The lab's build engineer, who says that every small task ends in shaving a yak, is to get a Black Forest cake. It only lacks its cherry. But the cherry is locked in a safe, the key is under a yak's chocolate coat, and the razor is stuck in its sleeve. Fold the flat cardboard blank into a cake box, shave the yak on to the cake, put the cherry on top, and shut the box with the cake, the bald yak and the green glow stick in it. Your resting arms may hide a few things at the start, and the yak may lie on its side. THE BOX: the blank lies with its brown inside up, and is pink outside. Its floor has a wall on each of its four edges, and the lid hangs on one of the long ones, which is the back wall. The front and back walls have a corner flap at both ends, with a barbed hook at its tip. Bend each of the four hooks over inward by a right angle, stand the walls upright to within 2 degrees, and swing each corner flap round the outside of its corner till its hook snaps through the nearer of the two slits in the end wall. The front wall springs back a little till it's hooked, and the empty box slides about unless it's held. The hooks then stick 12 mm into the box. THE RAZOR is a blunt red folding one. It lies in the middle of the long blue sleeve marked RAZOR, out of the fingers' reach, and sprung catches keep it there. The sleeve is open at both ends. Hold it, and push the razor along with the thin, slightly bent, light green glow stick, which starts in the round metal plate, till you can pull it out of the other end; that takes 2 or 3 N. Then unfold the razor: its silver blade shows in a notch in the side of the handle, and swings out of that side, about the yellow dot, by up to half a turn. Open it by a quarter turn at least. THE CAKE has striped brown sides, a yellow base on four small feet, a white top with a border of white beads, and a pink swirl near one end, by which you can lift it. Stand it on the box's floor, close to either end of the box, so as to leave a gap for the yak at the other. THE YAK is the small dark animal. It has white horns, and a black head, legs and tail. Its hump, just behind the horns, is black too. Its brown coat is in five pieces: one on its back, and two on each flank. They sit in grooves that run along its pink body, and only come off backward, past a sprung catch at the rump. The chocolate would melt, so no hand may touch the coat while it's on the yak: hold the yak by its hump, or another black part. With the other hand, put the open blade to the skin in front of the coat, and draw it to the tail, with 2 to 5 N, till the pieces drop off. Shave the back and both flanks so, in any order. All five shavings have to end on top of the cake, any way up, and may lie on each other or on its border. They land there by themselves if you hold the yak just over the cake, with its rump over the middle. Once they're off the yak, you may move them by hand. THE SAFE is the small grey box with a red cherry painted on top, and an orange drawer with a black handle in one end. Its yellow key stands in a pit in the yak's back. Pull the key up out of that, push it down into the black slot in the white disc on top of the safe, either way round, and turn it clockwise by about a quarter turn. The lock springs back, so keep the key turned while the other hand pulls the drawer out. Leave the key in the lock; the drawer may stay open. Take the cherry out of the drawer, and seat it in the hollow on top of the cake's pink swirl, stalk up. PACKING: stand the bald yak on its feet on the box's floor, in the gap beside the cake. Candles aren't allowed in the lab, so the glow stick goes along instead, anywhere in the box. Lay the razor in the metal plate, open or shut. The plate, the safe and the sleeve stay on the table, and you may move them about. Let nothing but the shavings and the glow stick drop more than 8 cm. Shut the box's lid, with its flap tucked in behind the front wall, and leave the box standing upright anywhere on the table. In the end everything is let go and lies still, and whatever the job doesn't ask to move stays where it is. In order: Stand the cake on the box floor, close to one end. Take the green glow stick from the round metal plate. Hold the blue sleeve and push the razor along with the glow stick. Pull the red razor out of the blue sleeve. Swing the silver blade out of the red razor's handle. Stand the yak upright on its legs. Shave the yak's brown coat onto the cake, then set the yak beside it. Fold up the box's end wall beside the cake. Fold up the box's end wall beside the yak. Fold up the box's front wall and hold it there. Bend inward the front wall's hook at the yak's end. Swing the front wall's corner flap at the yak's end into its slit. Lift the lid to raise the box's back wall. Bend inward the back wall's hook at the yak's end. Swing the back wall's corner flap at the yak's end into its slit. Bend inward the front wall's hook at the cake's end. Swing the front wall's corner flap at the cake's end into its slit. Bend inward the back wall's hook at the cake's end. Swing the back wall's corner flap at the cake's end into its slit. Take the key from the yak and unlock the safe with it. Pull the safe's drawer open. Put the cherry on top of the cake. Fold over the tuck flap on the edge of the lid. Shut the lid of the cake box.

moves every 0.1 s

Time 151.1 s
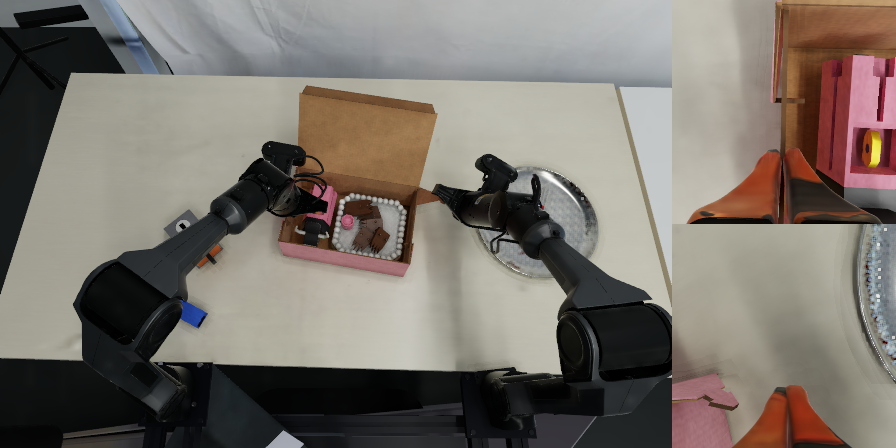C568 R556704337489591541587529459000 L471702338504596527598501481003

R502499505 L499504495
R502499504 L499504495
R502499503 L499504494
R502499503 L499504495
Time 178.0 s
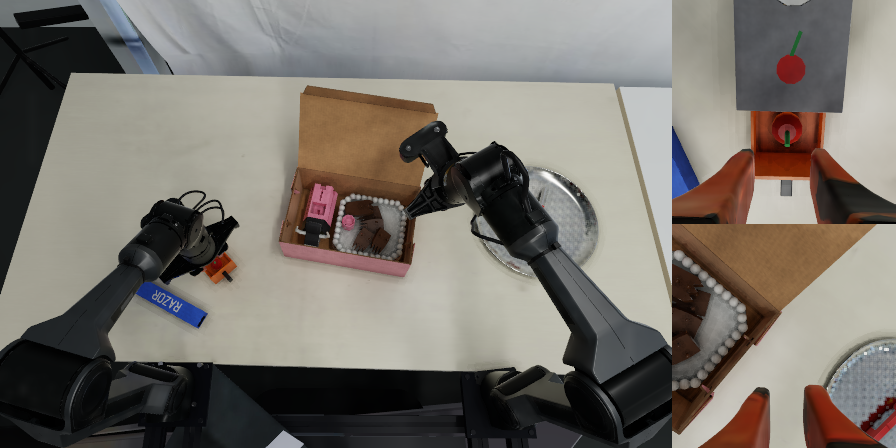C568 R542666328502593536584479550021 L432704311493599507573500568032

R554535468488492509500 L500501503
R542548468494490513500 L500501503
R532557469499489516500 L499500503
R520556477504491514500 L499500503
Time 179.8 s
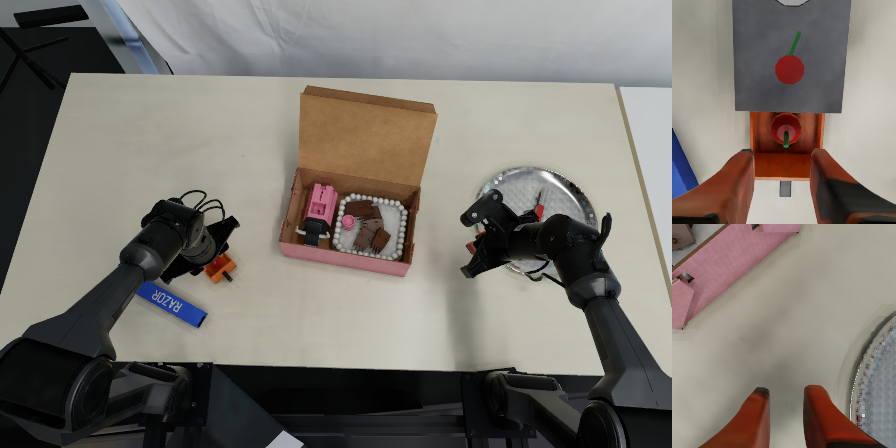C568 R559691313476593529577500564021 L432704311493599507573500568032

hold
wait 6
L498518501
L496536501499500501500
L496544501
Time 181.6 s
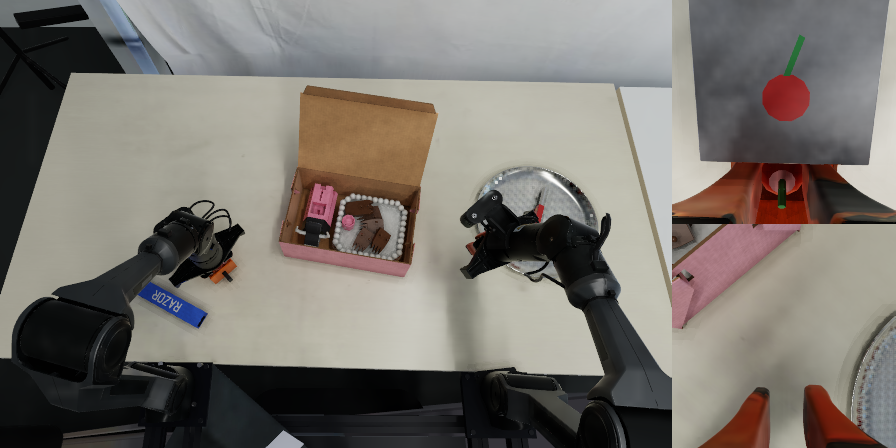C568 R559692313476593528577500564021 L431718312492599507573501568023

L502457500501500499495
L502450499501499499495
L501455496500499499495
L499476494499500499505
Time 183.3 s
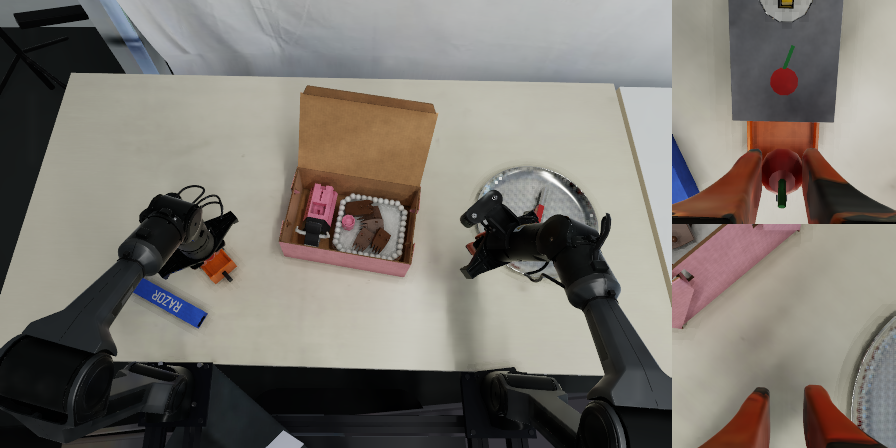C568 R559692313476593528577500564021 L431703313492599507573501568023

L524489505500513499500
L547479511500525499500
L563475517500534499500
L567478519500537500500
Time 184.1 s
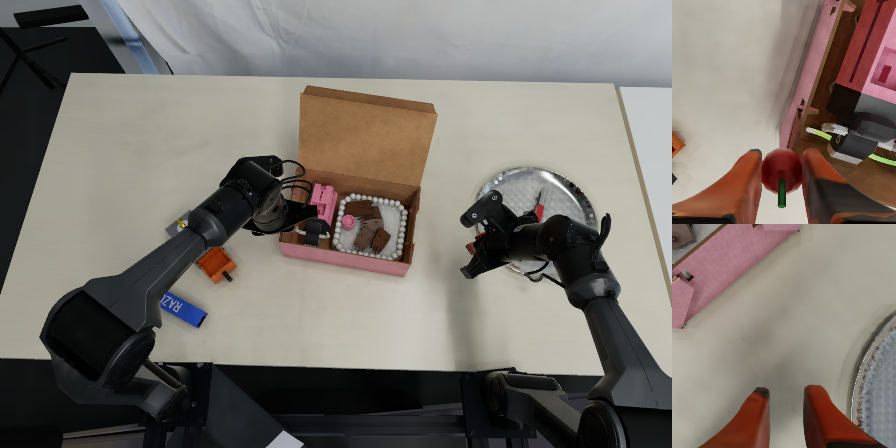C568 R559692313476593528577500564021 L469692324501599513600498503023

L570501520502540500500
L570505520502540500500
L569511519502540500500
L567516518502539500500
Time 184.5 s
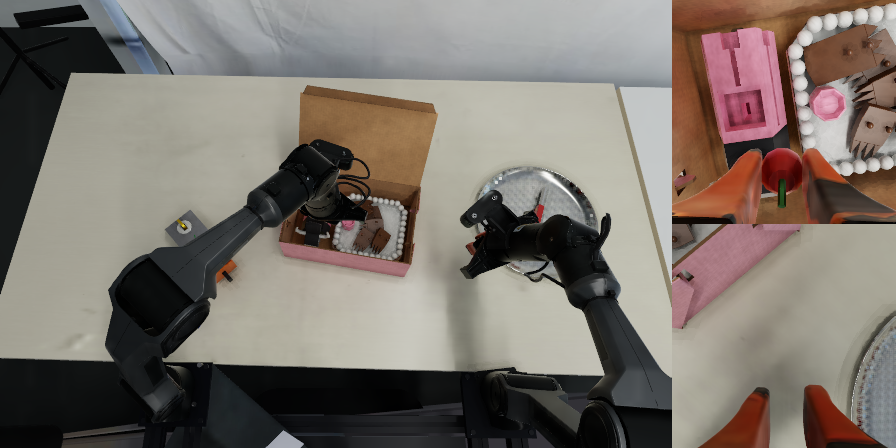C568 R559692313476593528577500564021 L493694330508599513591498459023

L546524512501527500500
L526531507500515500500
L509519504500505500500
L503504506502501500500
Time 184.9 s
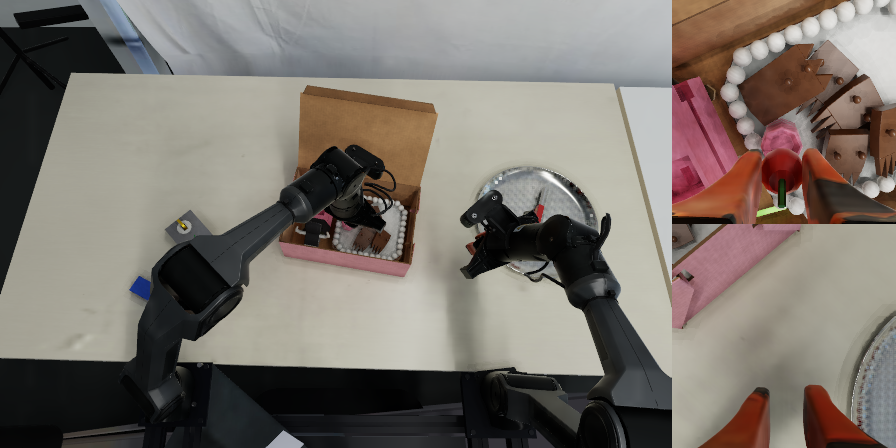C568 R559692313476593528577500564021 L501701332509599510582499443023

L501498504
L501498504
L501498503
L501498503
L501498503
L501498503
L501498503
L501498503
L501498503
L502498503
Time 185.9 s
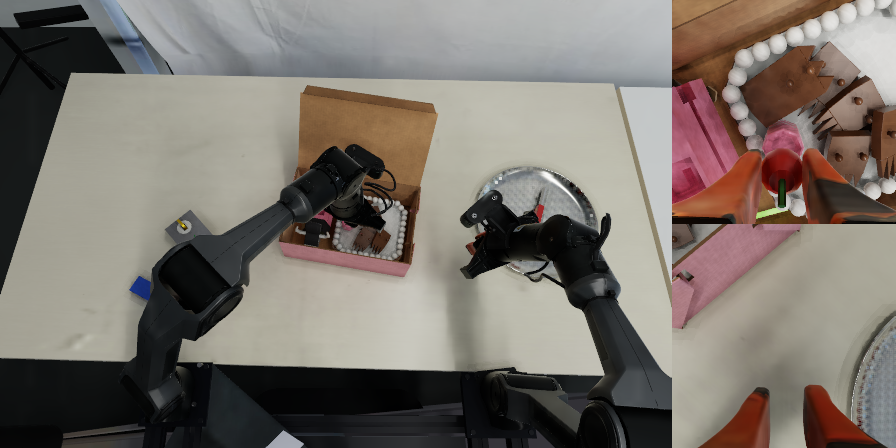C568 R559692313476593528577500564021 L501701332509599511582499443023

L502498502
L501499501
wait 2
L500503499498500501500
L500506498496500503500
L500512498497500503500
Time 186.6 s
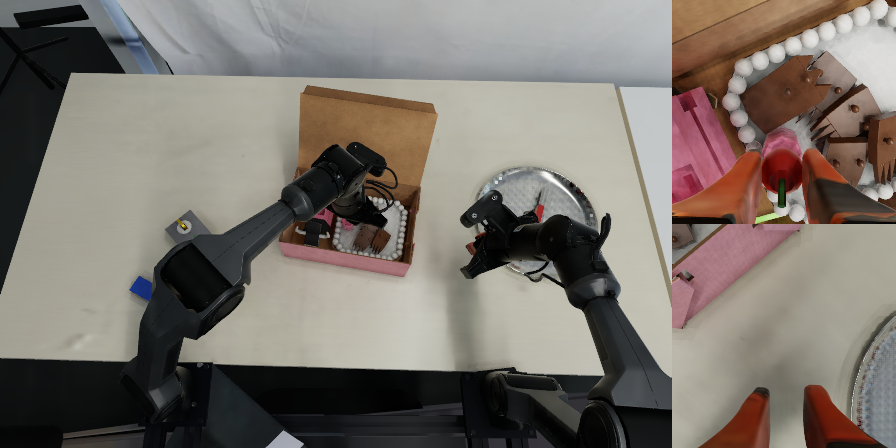C568 R559692313476593528577500564021 L502701333509599511582499443023

L499518497497500503500
L498519497
L498518498
L499516498
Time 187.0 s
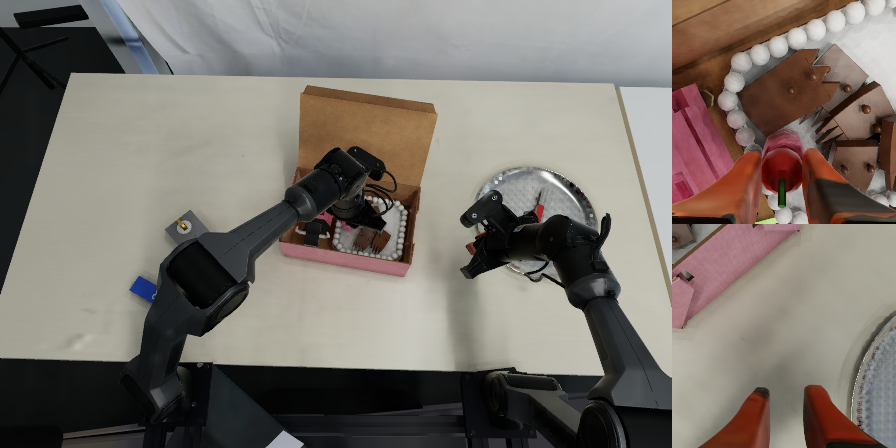C568 R559692313476593528577500564021 L501705333507599510582500443023

L500516498
L500512498
L500508498
L499505499
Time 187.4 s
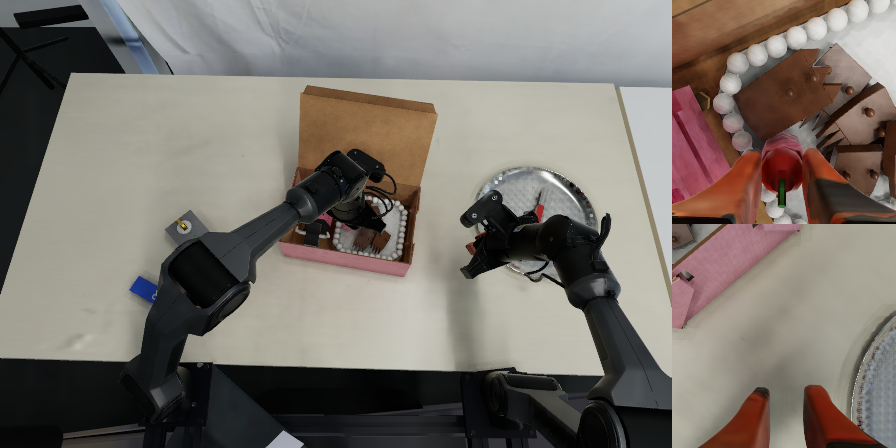C568 R559692313476593528577500564021 L501707333507599510582500443023

L499503499499500500500
L499502499499500500514
L499502499499500500514
L500497498500500500508
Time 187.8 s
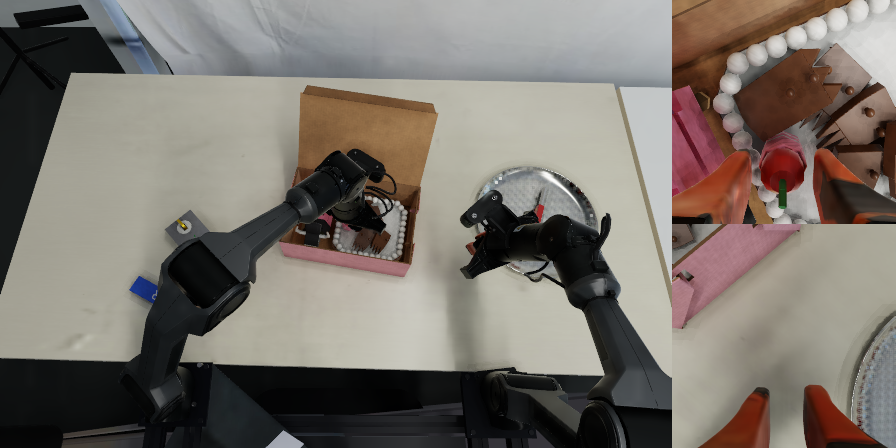C568 R559692313476593528577500564021 L501707333507599510582500443035

L500492498
L497472497502501498500
L495452496505502497500
L491438511514512498516
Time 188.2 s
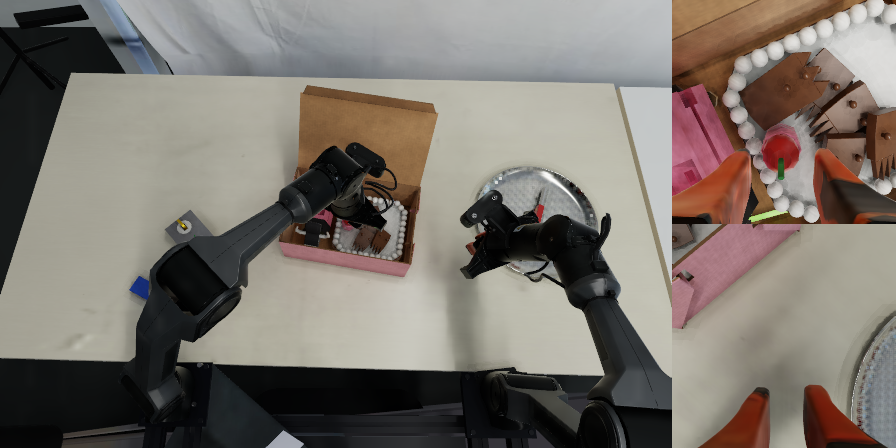C568 R559692313476593528577500564021 L501697333511598514581500441039

L489435527522521500516
R476503497502490503507 L484438538526529505508
R451506493503479506507 L482441541526533508500
R433502493505470508500 L481445541526535509500
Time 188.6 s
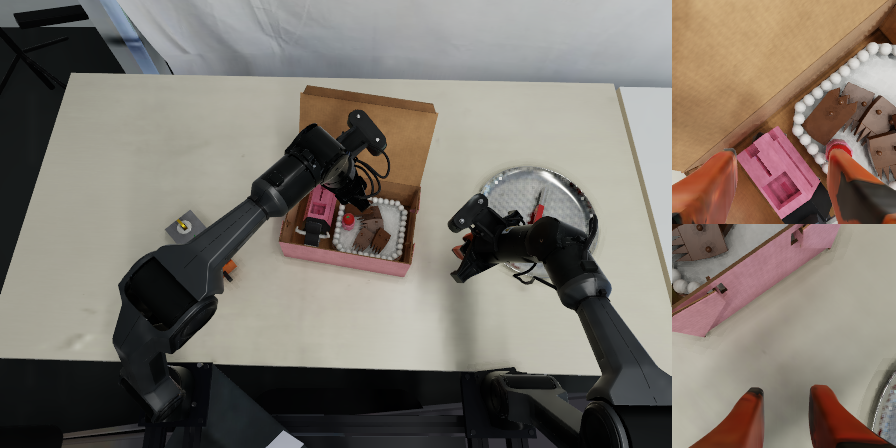C568 R550693312468591526568502573027 L497677344516592535558520421051

R428497494507468508500 L482447540526535510500
R428495495508468508500 L485451539526535508500
R427493496509467509500 L487453537526535506500
R435500497508471508500 L487455537527534506500
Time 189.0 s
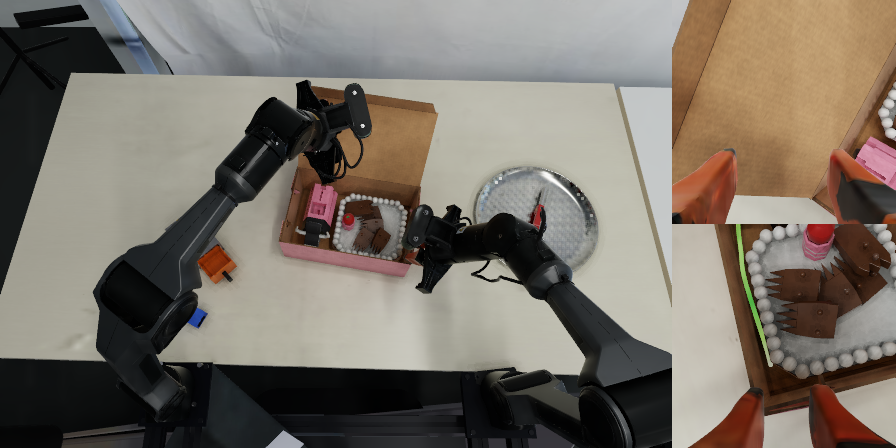C568 R526693310452586518537502593028 L491662357526581552520548415051

R442507496506474507500 L488457537527534506500
R466519495503484504500 L491469533522529506500
R485528493501492501500 L493481528517524505500
R496517496501496501500 L497494515508515503500
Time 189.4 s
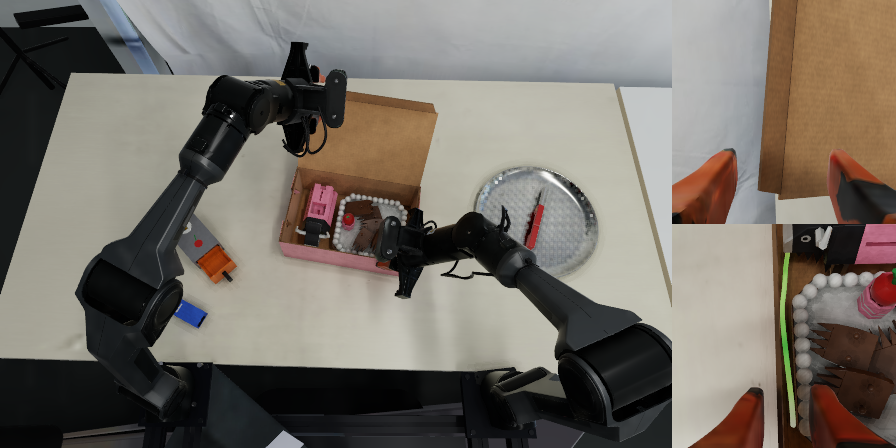C568 R516700309446583511521500598028 L488652368540570559490568427051

R498504498501497501500 L500505505502508502500
R497496499 L502507500498502501500
R497496498 L502506499
R497496498 L502506500
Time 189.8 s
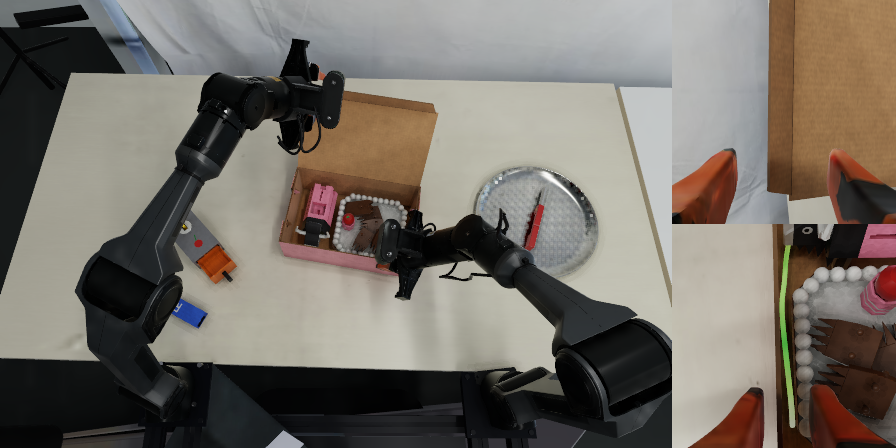C568 R516701309446583511520500598028 L488652369541570559486569429051

R497496498 L501506500
R497496498 L501506500
R498496498 L502506499
R498497499 L502506499
R498497500 L501506499
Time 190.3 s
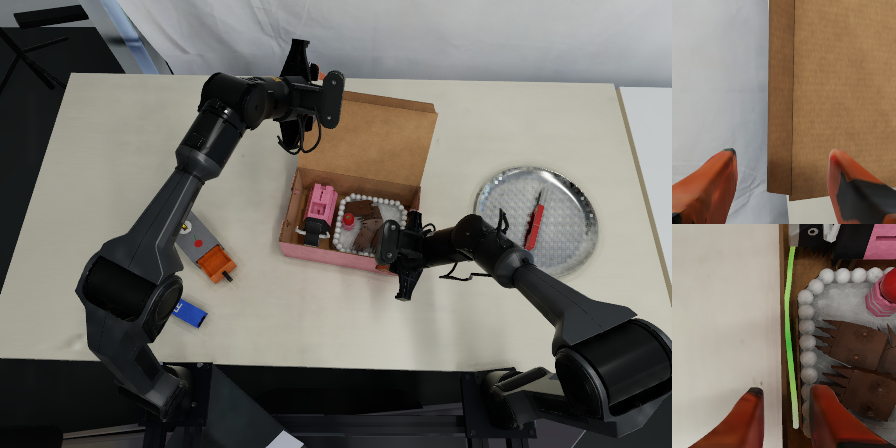C568 R516701308445583510519500598028 L488652369541570559486569429051

R499497501 L501506500
R499497501 L501506500
R499497501 L501506499
R499497501 L501506499
R499497501 L501505499
R499498500 L501506499
L502506499
L502506499
L501506499
L501505500
R500499498 L507517507499500499500
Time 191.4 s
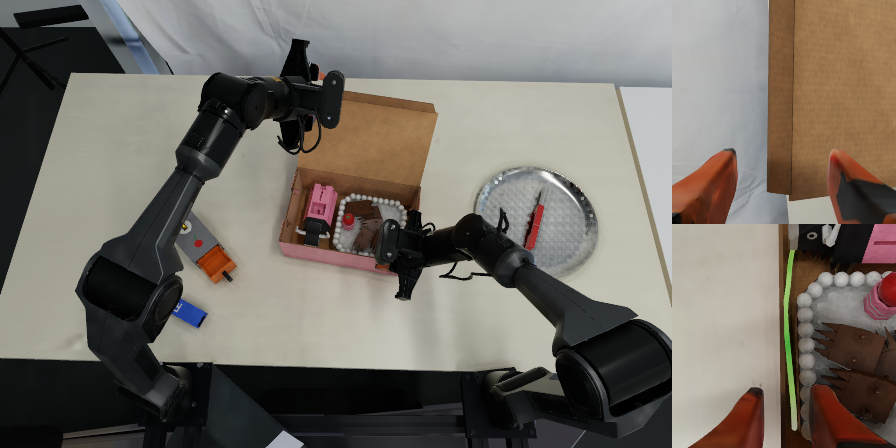C568 R515700309445583511518500598028 L488652369541570559486569429051

R500499496 L514529514
R500500496500501500472 L516531518500500499500
R501501497500501500472 L516528516500500499500
R501503498499501499487 L511517509500500499460
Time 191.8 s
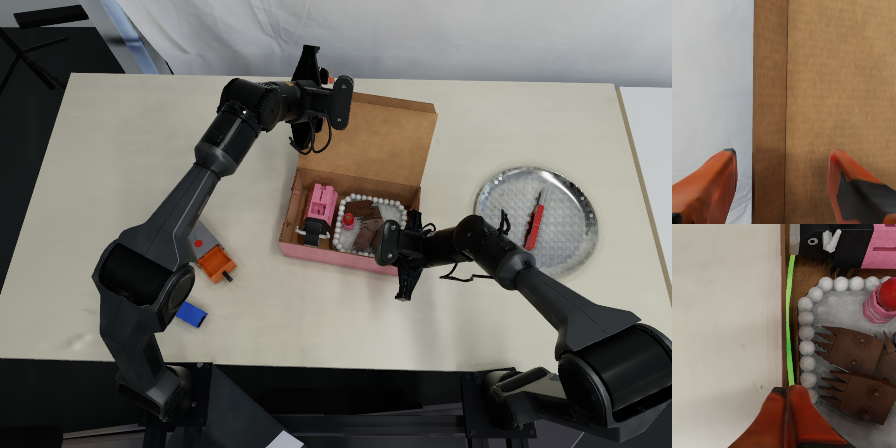C568 R515699308445582511518499598003 L492660373541569559486569429044

R501503499 L506508504500500499460
R501504498 L502504501499500499464
R501505498 L500508497497500500482
R501504498 L500508496496500500500
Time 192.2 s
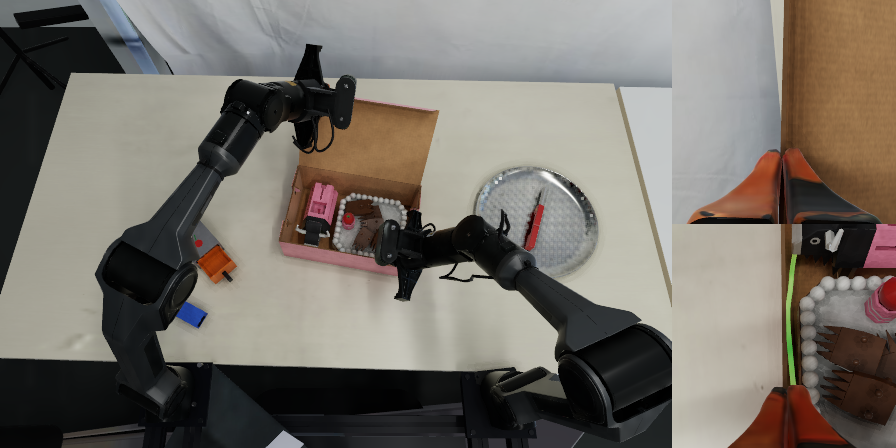C568 R515699308445582511519499598003 L492660374542568560486570430003

R501504499 L501506496
R501504499 L500503492508501499500
R501504499 L500500489519501498500
R502504499 L500500491525501496498
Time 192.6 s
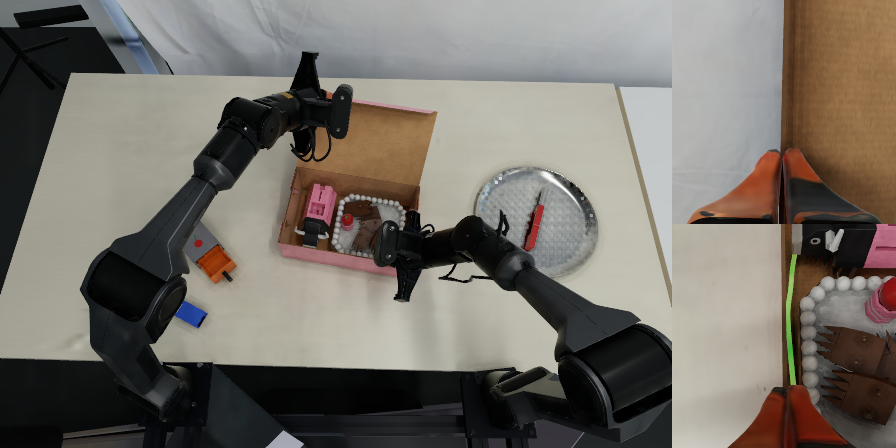C568 R514699308444582511518499598003 L491660373543559568489579439003

R502504500 L503500494526501496498
R502504500 L502498489530501496498
R502504500 L501495481534501495498
R502504500 L502501482533501495498
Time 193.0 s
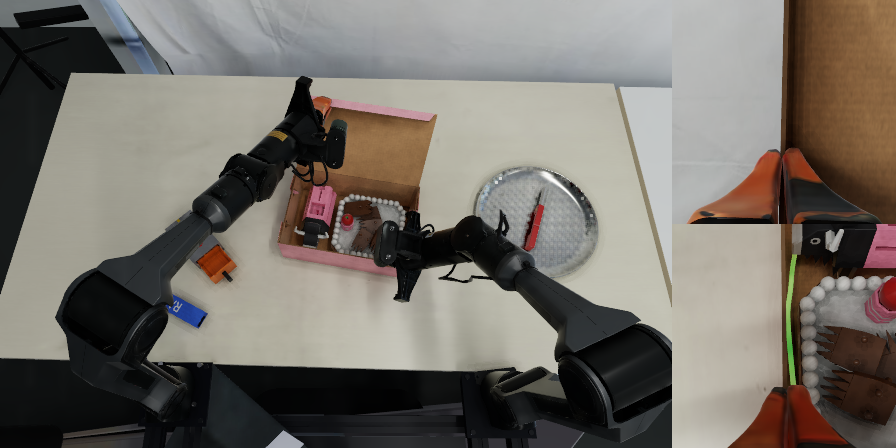C568 R514699308444582511518499598003 L491660370546529584494595470003

R502504500 L503508486531501496498
R502504500 L504508489525501497498
R502503500 L504506490521502498498
R502503500 L505506493512502499498
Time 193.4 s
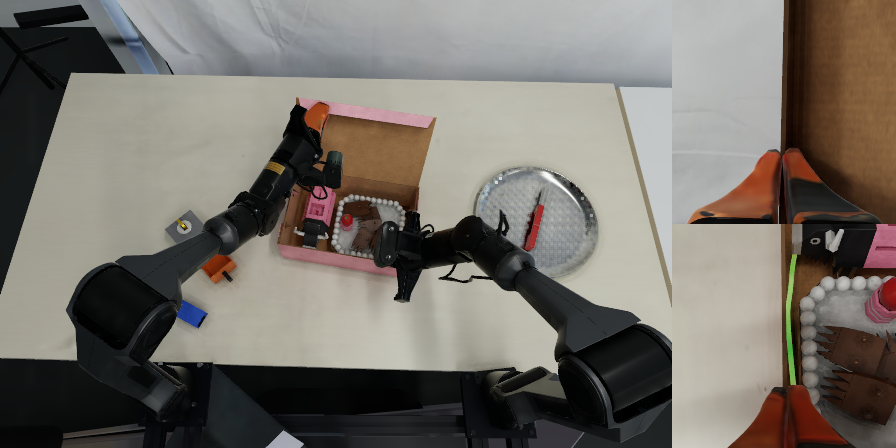C568 R514699307444582511518499598003 L490659367547501589500600499003

R502503500 L505505495505501500498
R502503500 L504504497
R502503500 L504503497
R501503499 L504502497500501500516
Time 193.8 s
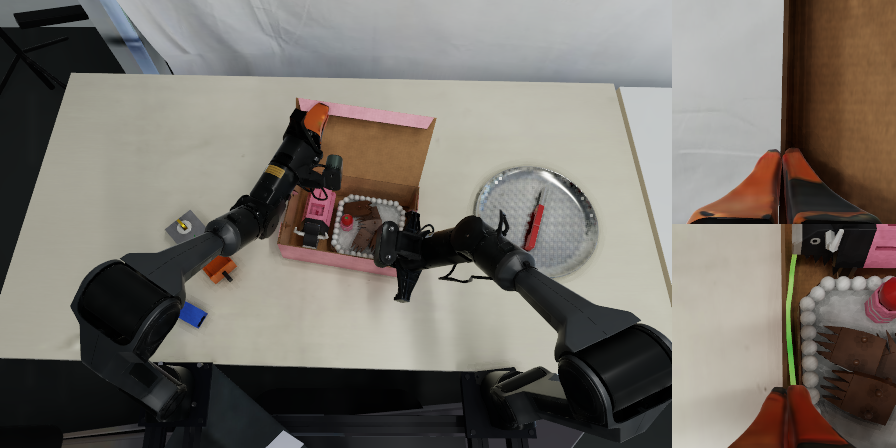C568 R514699307444582511518499598003 L490659367547499588500600501005

R501503499 L503502498500501500516
R501503500 L495503483495500500511
R502503500 L486504470491500500500
R502503500 L488495477482500501540
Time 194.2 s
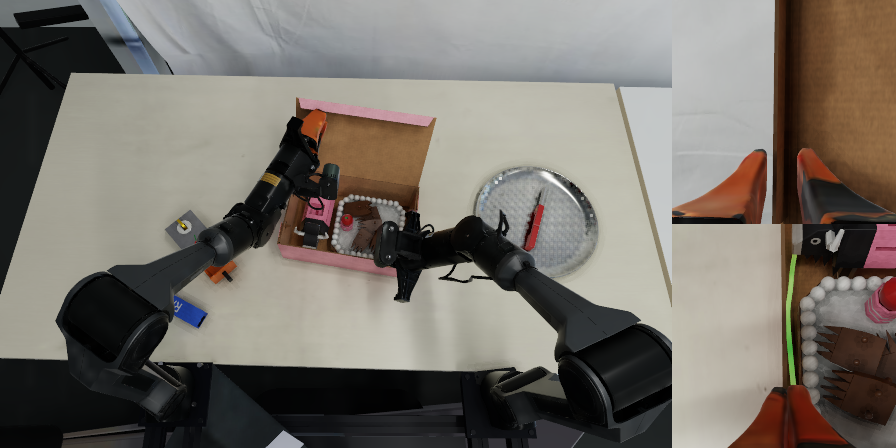C568 R514699307444582511518499598003 L488659361548504588498600497025

R501503500 L492486492474499502540
R501503500 L503495508464500503540
R501503500 L509507517457501504536
R501503500 L504512513460499506523
